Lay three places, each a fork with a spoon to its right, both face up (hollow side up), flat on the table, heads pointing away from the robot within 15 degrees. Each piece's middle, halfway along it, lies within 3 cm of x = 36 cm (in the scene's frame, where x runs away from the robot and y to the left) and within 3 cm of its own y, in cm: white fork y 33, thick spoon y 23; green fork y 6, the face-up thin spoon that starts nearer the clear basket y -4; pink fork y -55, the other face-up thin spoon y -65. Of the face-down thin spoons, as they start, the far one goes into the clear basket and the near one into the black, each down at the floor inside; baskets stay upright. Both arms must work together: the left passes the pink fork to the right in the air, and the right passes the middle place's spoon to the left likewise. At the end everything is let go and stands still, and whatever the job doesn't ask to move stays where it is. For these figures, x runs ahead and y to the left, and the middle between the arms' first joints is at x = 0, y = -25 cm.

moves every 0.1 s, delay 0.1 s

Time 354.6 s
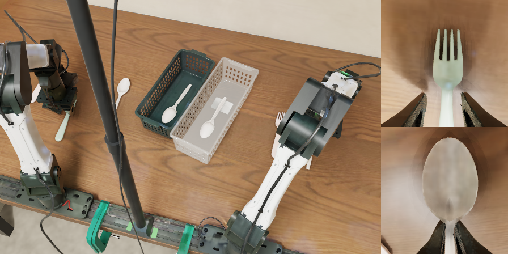C557 R593742393497600498594502467011 L410742418500600498599500490037

R503501510503495500490 L503509493
R502502508503495500490 L503509493
R502503508503495500490 L503509493
R502499508503496500490 L503508493
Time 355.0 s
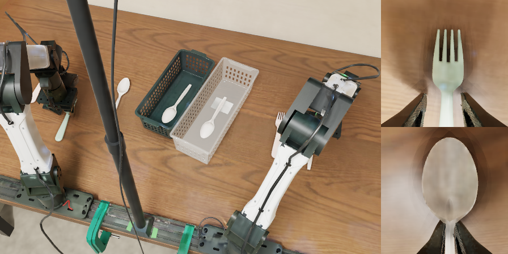C557 R593744394497600499595502469011 L410743418500600498599500490037

R500498506502496501490 L503507493
R500498506502497501490 L503507494
R500498506502497501490 L503506494
R500498506502497501490 L503505495
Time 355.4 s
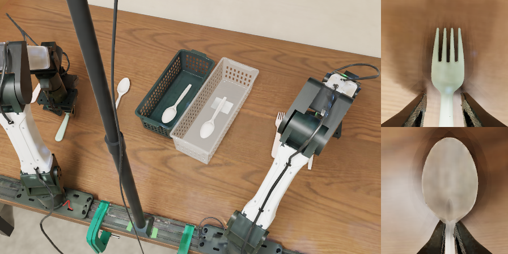C557 R593744394498600499595502470011 L410744418500600498599500490037

R500498506502497501490 L502503496
R500498506502498501490 L502503496
R500498506 L502503496
R500498504 L502503496
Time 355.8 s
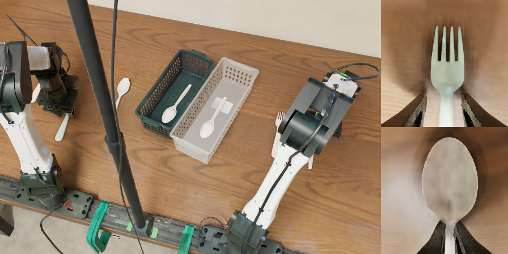C557 R593744395497600500596503472011 L410744418500600497599500490037

R500498503 L502503496
R501498502 L502503496
R501498501 L502503496
R501498501 L502503496
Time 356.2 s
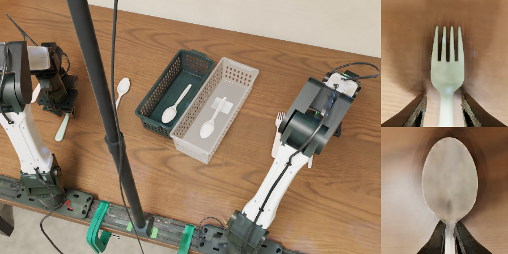C557 R593744395496600500596504472011 L410744418500600497599500490037

R501498500 L502503496
R501498500 L502503496
R502499500 L502503496
R502499500 L502503496
R502498500 L502503496
R502499500 L502503496
R502499500 L502503496
R502499500 L502503496
R502499500 L502503496
L502503496
L502503496
L502503496
R501499500500500499516 L502503496500500500463
R500499500500500499516 L502503496500500500463
R500499500500500499512 L502503495499500500486
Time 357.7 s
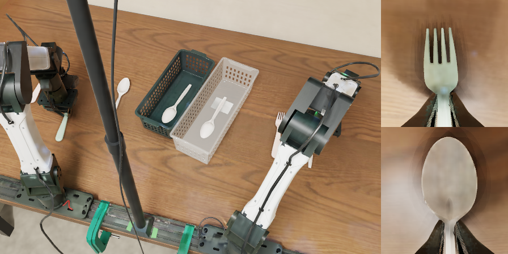C557 R593744396496600501596504473019 L410744418500600498599500490014

L502503495499500500486
L502503494499500500486
L502503495
R500488499 L502496495
R500477499 L502490494
R488460501503501503500 L503476496
R478445504507503504500 L504463500
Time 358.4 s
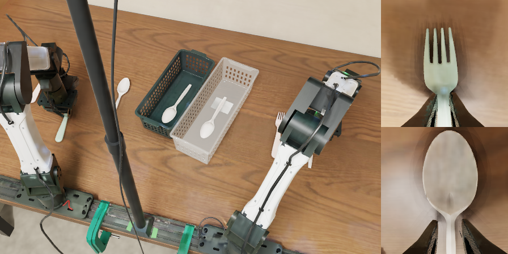C557 R592742394495600498596505472025 L411744416500600495599500490014

R469445507511504506500 L504459511505497501490
R463452511513505508500 L505462518508494501490
R458464507512506512500 L506468515507492501490
R452475501509506515500 L507472512505490501490
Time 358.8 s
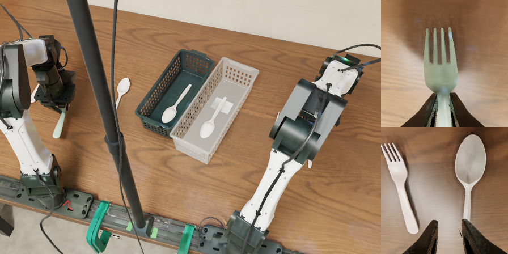C557 R584725397491599509595511470025 L411735415500600493600499494014

R448480498508506516500 L508472513506489501490
R447480498507506516500 L508471514506488501490
R447479498508506516507 L508471512506488501490
R448479498508506516507 L508471513506488501490
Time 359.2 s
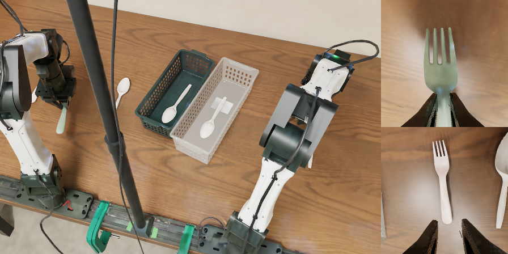C557 R572719397481597516592524468027 L413731416500600492600500503014

R447479496508506517500 L509471512506488501490
R448479498508507517507 L510471512506488501490
R448479498508507517507 L510472512506488500490
R449480498508507517500 L510472512506488500490
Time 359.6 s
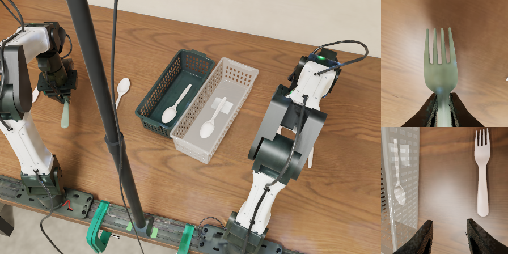C557 R558712397470592526586537466036 L415726418500600492599501514014

R448480497507506517508 L510472511506488500490
R448480497506506517508 L511472511506488500490
R449481496506506517500 L511472511506488500490
R449482495506507517507 L512472511506488500490
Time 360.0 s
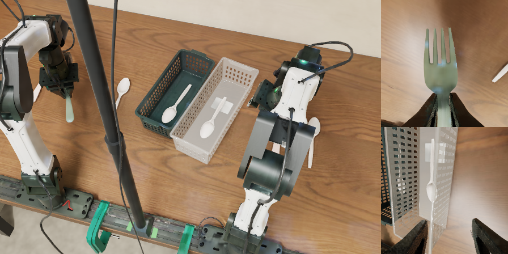C557 R545705398461585536580550467045 L417721420501600493597501525014

R449484494505507518507 L512473510505488500490
R449485493504506518500 L512474510505488500490
R449489492503506518507 L512475510504488500490
R449492491502506518507 L512476509504488500490
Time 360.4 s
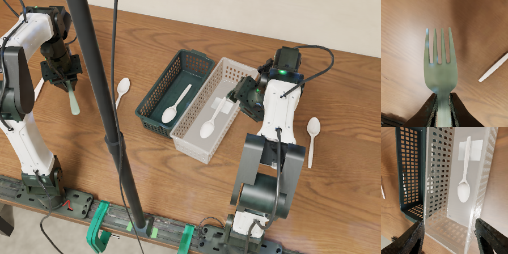C557 R530699399454575548572563471053 L420716422501600494594501535014

R450493490501507518500 L512478509504488500490
R451497490500507518507 L512480508503487500490
R452500489499507518507 L512480508502487500490
R454504489498507517500 L512481508502488500490
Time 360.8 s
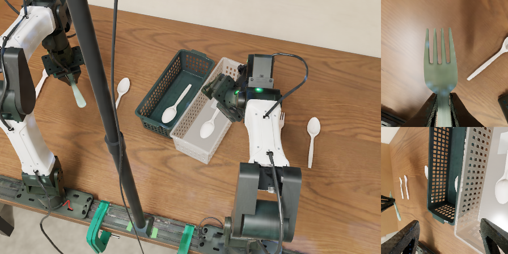C557 R514694399445562557561576477063 L423710423501600496589501546014

R457508490497508516507 L512482508502488500490
R459511491497509515507 L512481508502488500490
R461514492497509514500 L512481508502488500490
R463516493497510513508 L509486506502491500490
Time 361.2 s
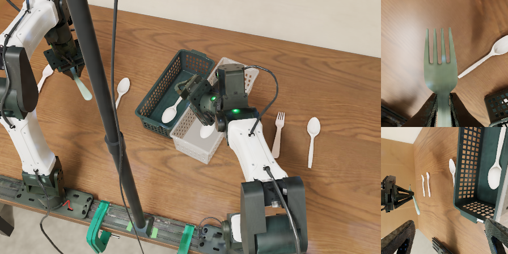C557 R496692398437545563546587483070 L426705425501600497582501557014

R465517494497510512508 L506491504502494500490
R466518495498510512500 L504494502501497500490
R467521497497511511500 L504494502
R468526498496511510500 L504494502
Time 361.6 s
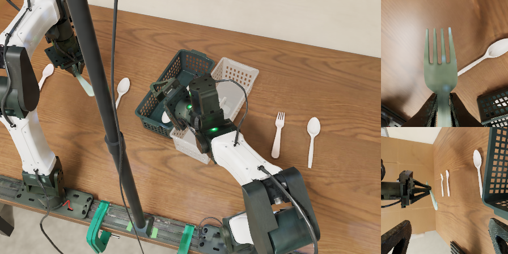C557 R480691396433530568531594489078 L426704426501600497580501560014

R469526500497511509500 L504494502
R470525501498511508500 L503495502
R470526501499511508500 L502497501
R470525501499511508500 L501498501
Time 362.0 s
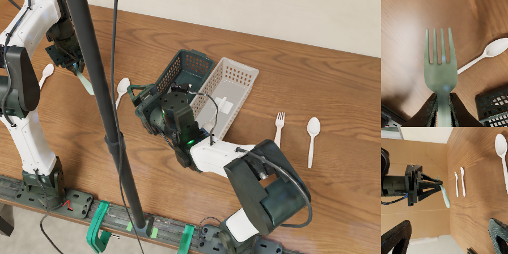C557 R465692396433516572517598493078 L427703427501600498580500561014

R471526502499511507500
R470522505500511507500
R469514508503511508500
R467506516504509508500
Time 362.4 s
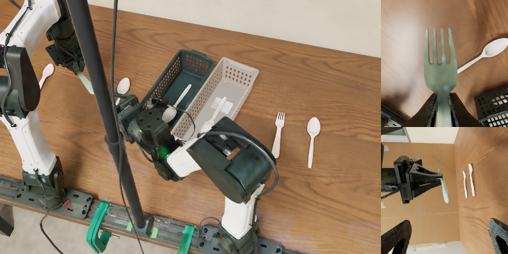C557 R454697395436509576508600495078 L428703427501600498580500561014

R468505522503508507500
R470505524503507506500
R482504515502505503500
R487504515500504501500
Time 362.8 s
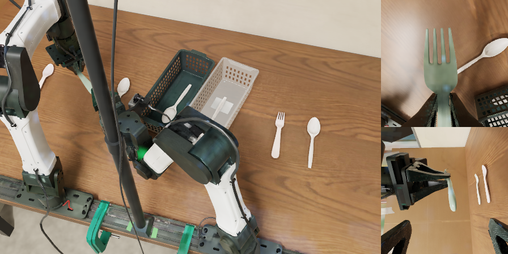C557 R443699401440500580499600499078 L428703427501600498580500561014

R489502518
R487503520
R491506517
R493507514
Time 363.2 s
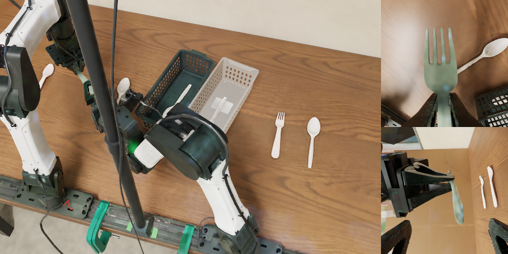C557 R437698406441498581497600500078 L428703427501600498580500561014

R495506514
R497507513
R497507513
R497507512
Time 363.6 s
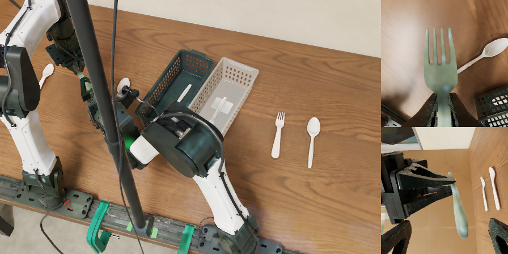C557 R435697408442498581497600500078 L428703427501600498580500561014

R496507512
R497507511
R499508509
R500508506
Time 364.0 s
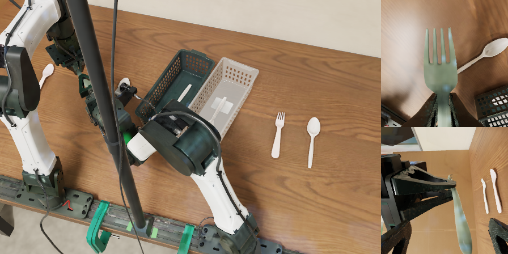C557 R434697411442498582497600500078 L428703427501600498580500561014

R501508505
R500508505
R500507505
R501507505
R501506503
